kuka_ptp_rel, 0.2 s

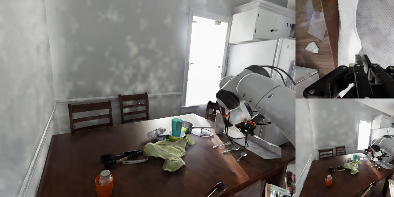R joints -23 61 -52 -98 17 154 -26, 715 186 106, 45 -41 -79, -61 50 -61, 9. Camera -576 183 574, 78 59 -21, 61 -79 3

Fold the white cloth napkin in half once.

PTP_REL {A1 1.47, A2 2.20, A3 -0.30, A4 -0.31, A5 0.27, A6 0.89, A7 2.04}
GRIP(0.0)
